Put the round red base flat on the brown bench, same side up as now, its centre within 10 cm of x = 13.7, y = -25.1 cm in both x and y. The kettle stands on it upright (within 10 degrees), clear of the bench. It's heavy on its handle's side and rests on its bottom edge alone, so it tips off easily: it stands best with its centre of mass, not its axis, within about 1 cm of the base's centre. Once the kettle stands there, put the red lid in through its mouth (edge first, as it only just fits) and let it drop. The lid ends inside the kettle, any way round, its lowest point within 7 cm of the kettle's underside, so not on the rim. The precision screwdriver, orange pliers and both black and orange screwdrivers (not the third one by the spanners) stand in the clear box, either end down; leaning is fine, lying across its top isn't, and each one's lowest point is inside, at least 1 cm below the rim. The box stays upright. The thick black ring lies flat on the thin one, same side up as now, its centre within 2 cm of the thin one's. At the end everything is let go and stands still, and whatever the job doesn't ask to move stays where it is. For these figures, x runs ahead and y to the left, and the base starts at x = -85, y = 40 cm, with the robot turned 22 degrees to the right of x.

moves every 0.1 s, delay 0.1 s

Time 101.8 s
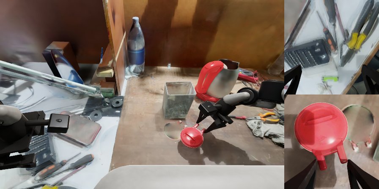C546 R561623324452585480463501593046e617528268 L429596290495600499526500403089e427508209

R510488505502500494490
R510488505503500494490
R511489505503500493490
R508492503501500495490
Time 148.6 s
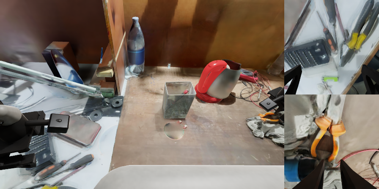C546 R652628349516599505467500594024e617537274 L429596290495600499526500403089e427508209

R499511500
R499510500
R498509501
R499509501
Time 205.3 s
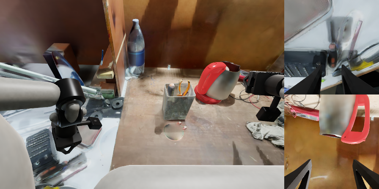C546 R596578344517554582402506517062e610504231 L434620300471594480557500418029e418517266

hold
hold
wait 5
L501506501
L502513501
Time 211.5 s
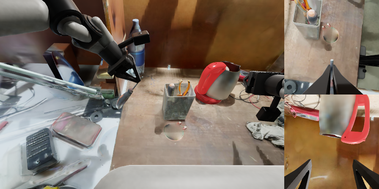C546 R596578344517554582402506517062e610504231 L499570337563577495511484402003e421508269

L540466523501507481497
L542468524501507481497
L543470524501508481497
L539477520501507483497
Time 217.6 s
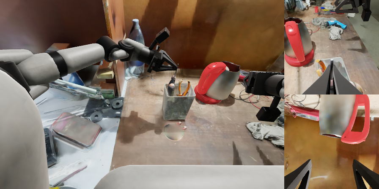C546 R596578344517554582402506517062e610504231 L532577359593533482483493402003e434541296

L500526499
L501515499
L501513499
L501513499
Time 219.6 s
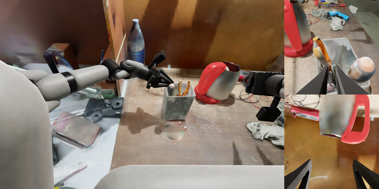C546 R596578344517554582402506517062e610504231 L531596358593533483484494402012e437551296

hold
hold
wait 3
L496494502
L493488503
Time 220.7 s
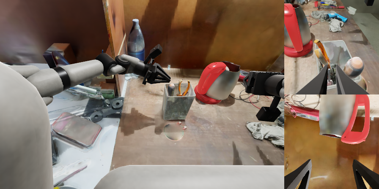C546 R596578344517554582402506517062e610504231 L526589359592534482483493402012e434546295

L475498496509506515509
L477508492510506517509
L479512491510506517510
L479511492510506517506
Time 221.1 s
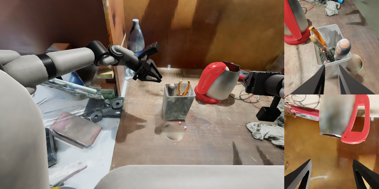C546 R596578344517554582402506517062e610504231 L517590357582554480476501403021e430538292

L479510495511506517509
L480510495511506516506
L480511495511505516508
L479512496511505517506
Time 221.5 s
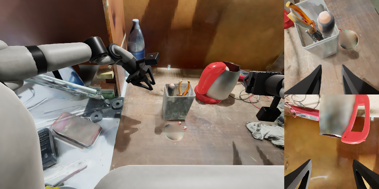C546 R596578344517554582402506517062e610504231 L509596353565574482465508406030e429531290

L480511497511506517509
L481511499511506516506
L481512501511506516509
L480514504511506516506
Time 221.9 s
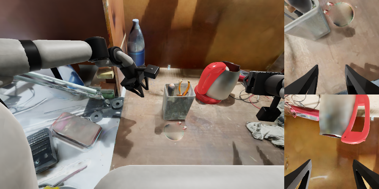C546 R596578344517554582402506517062e610504231 L501603351545589489455512412041e428526288

L482513508511506516508
L485513510511506516506
L488513511511506516509
L488513510511507516506
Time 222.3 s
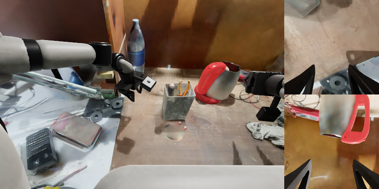C546 R596578344517554582402506517062e610504231 L493610353522598499445512417050e430523288

L486513509511507516509e505501504
L486512509511507516506e505502504
L486514506510506515509
L485517502509507516506
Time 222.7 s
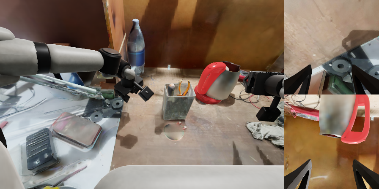C546 R596578344517554582402506517062e610504231 L486616357499599514435510424061e432523290

L487512503509506515509
L491507506509505512506
L494504506507505509500
L497502504505503505500
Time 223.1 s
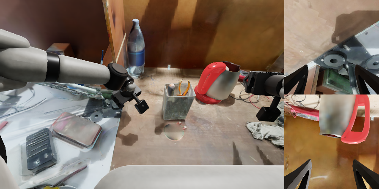C546 R596578344517554582402506517062e610504231 L479623356481595524429504430070e435524292

L497501504504502504506
L496500505505502505506
L497502503504503505500
L498501504503503504500
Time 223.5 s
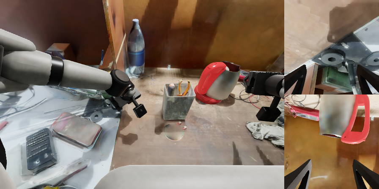C546 R596578344517554582402506517062e610504231 L477625356476592529426502433075e436525292

L498500505503502504500
L497500505504501504500
L497500503504502504500
L498500503503502503500
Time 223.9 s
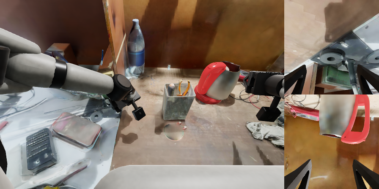C546 R596578344517554582402506517062e610504231 L476626357472590533424501435075e437525293

L499498503
L501497504
L501497504
L501497504
L501497504
L500497503
L500497503
L501497503
L501497503
L501497502
L501497502
L501497503
L501497502
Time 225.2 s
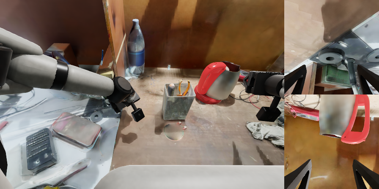C546 R596578344517554582402506517062e610504231 L475627357470589535424500435075e438526293

L501497502
L501497502
L496503509
L492508515
L490513519
L493517514
L495515512
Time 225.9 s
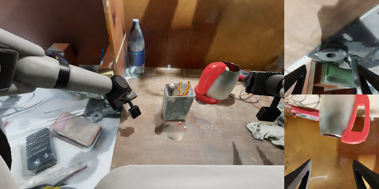C546 R596578344517554582402506517062e610504231 L471630363469588536424500435075e438528295

L496512510
L498508507
L500507504
L501508503
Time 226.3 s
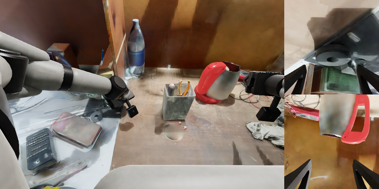C546 R596578344517554582402506517062e610504231 L468634367469588536424500435075e439532296

L501508503
L501507502
L501505502
L501504502
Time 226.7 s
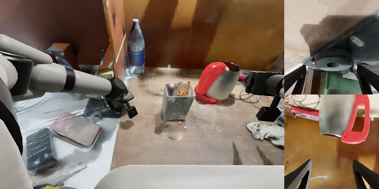C546 R596578344517554582402506517062e610504231 L468637368469588536424500435075e440534297

L501504501
L502505501
L502504501
L503502501500500500460
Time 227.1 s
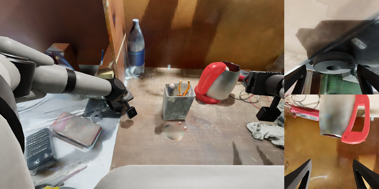C546 R596578344517554582402506517062e610504231 L467638368469588536424500435075e440535297

L503501500500500500460
L502500500500500500460
L501500500500500500460
L501500500500500500460
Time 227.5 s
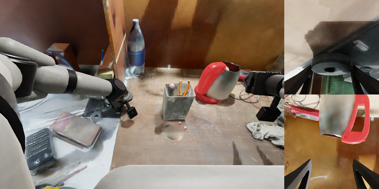C546 R596578344517554582402506517062e610504231 L467638369470588536424500435056e441535297

L501500500500500500460
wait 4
L501494499
L501489499
L497479495499505500490
L491471493500511500490
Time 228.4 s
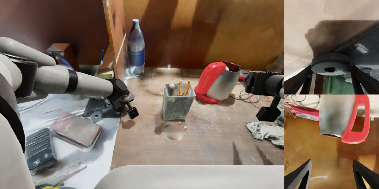C546 R596578344517554582402506517062e610504231 L469637367471589536422500437056e440534296

L483471490501515500490
L480476487502517500490
L479481485501518500490
L479482486501518500490
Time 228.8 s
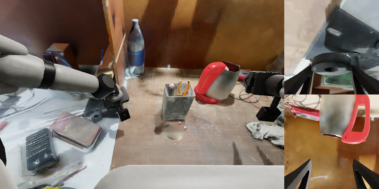C546 R596578344517554582402506517062e610504231 L465630362480589541410500455056e434524290

L477484487502518500490
L476488486501518500490
L474494487501517501490
L475498488501517500490
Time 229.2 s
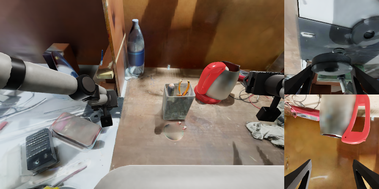C546 R596578344517554582402506517062e610504231 L457627355492589545402500481056e429518283

L475504490501518500490
L476507492500516500490
L484505495500510500490
L491506496500508500490
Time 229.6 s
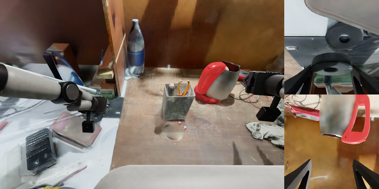C546 R596578344517554582402506517062e610504231 L449629352502588547400500504056e427517279

L494509496500508500490
L492510496499507500490
L496507497500506499490
L499505499500504499490
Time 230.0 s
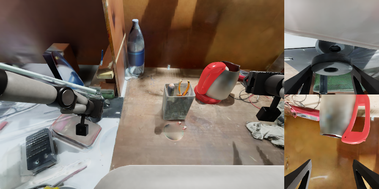C546 R596578344517554582402506517062e610504231 L446633351507588546401500515056e427519280

L499504500
L500504500
L500503500
L500503500
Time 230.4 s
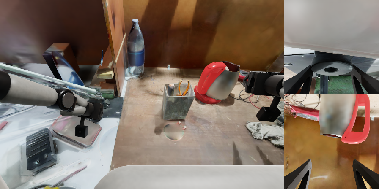C546 R596578344517554582402506517062e610504231 L446635350508588546401500517056e427520281

L500503501
L500502501
hold
L500497501
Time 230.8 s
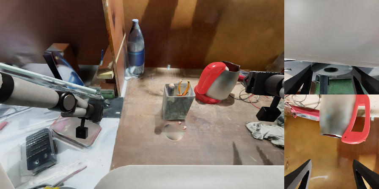C546 R596578344517554582402506517062e610504231 L445637350508589546401500517056e427522282

L500496502
L500496502
L500496502
L500497501
L500497501
L500497501
L500497501
L500497501
L500498501
L500498500
L500498501
L500497501
L500497501
L500497501501500500516
L500498500500500500516
L499498500500500500514
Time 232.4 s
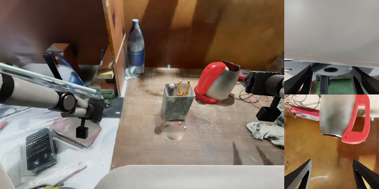C546 R596578344517554582402506517062e610504231 L446637350508588546401500517062e427522282

hold
hold
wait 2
L499495498
L500492497
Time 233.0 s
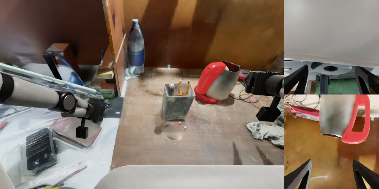C546 R596578344517554582402506517062e610504231 L446637350508588546401500517070e427521281

L500484493
L498480488
L497478480
L497477476
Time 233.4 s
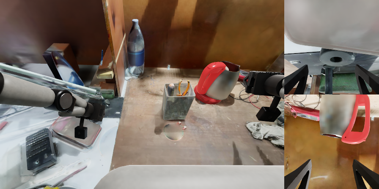C546 R596578344517554582402506517062e610504231 L447631346510588546402502518070e426517277

L496475470e486481464
L495472470e485482458
L491468467
L489465465
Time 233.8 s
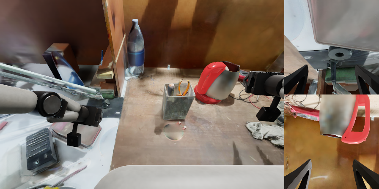C546 R596578344517554582402506517062e610504231 L448622334510589545402502519070e422510263

L488463464
L489462466e495491431
L494475481e496498455
L495491494
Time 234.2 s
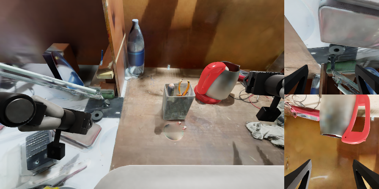C546 R596578344517554582402506517062e610504231 L444609320509588546402500519070e420504243

L498501497
hold
hold
hold
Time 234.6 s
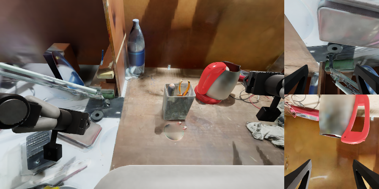C546 R596578344517554582402506517062e610504231 L444608319508588546402500518070e419504239

hold
hold
hold
hold
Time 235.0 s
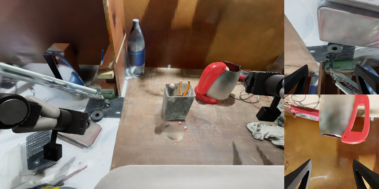C546 R596578344517554582402506517062e610504231 L444608319508588546402500518070e419504239

hold
hold
hold
hold
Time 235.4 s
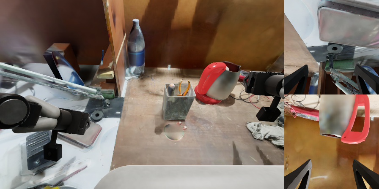C546 R596578344517554582402506517062e610504231 L444608319509588546402500518070e419504239

hold
hold
hold
hold
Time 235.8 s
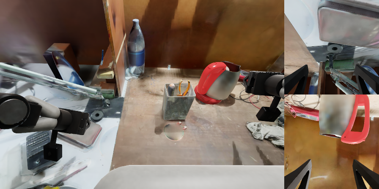C546 R596578344517554582402506517062e610504231 L444608319509588546402500518070e419504239

done
